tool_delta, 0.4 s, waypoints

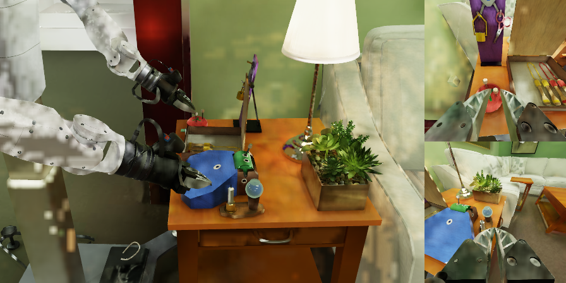R -17 541 772, 81 50 29, 33 1 -94, 7. L -73 603 1322, 79 62 -3, -4 0 -100, 19. Camera 681, 0 49 87, 100 0 0

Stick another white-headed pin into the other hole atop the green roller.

R500500500500500500499 L496500517500500500484
